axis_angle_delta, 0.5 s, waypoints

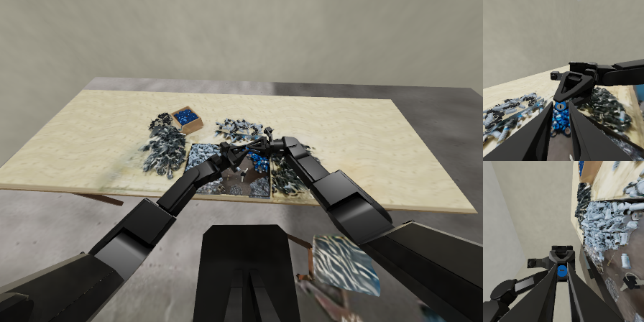R 547 -10 152, 0 100 -1, -1 -1 -100, 15. L 534 7 154, 58 -82 0, -82 -58 1, 23. Base. Camera 216 24 614, 50 0 -87, -1 -100 0

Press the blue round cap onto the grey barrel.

right position: 0.0 0.0 0.0; rotation: 0.57 -0.43 -0.70 0.2; gripper: 0.0
left position: 0.1 0.0 -0.1; rotation: 0.95 0.30 -0.01 0.5; gripper: 1.5
base: 0.0 0.0 0.0
